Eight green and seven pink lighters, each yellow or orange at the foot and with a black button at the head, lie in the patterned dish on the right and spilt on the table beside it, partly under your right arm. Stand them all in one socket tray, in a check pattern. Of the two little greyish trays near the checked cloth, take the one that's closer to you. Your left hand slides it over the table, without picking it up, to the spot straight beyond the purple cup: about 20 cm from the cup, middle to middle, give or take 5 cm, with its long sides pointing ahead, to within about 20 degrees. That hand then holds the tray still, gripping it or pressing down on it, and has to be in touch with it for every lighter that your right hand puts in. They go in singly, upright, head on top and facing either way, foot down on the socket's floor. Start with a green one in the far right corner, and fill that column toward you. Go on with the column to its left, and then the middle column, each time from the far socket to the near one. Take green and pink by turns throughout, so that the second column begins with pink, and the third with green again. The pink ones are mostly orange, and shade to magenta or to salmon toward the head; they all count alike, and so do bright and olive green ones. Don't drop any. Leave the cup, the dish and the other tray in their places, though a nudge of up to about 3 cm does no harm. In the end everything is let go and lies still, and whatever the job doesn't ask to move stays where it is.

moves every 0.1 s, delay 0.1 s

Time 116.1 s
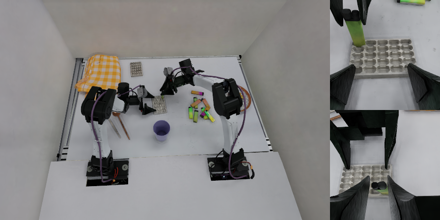C561 R497707393406529480482508598027 L489722383598517514514501401090

R525456510505499504500 L498510496497499502500
R535452510505499504500 L499510496497499502500
R542456507503503498509 L499510496497499502500
R541462500501505492509 L498510496497499502500
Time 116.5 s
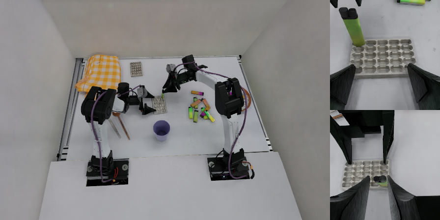C561 R503702396407531481483509598027 L489722383598517514514501401090

R538470493499507486508 L498510496497499502500
R535475493499508482500 L499510496497499502500
R538478496499510479500 L499510496497499502500
R542481499499511478500 L499510497497499502500
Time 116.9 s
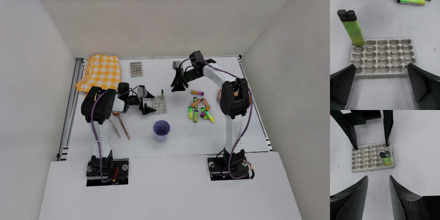C561 R513699394411544485491516598033 L489722383598517514514501401090

R544484500499512477500 L499510496497499502500
R545485500498512476500 L498510496497499502500
R544486499498511476500 L499510496497499502500
R544485499498511475500 L499510496497499502500
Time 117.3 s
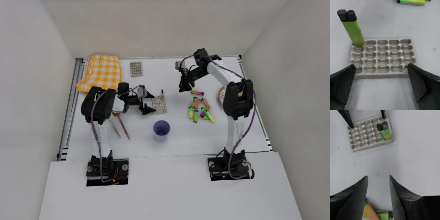C561 R524700394423563491505520598033 L489722383598517514514501401090

R544487497498511475500 L499510496497499502500
R545488497498512475500 L499510496497499502500
R546490497498512475500 L499510496497499502500
R546491498498511474500 L498510496497499502500
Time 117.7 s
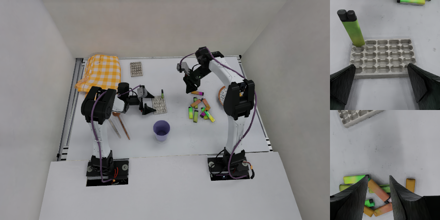C561 R535702393440580493518522596033 L489722383598517514514501401090

R546492499499511474500 L499510496497499502500
R545496499499510474500 L499510496497499502500
R545503498498510473500 L498510496497499502500
R542506499498509474500 L499510496497499502500
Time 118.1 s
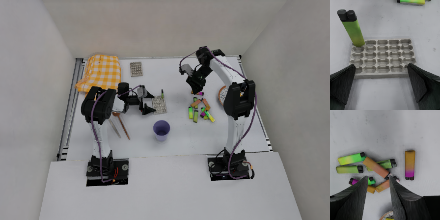C561 R546703392462592494530518594033 L489722383598517514514501401090

R533505501499508480500 L498510496497499502500
R529507501498507482500 L498510496497499502500
R526508501498506484500 L499510496497499502500
R524509500498505485500 L499510496497499502500
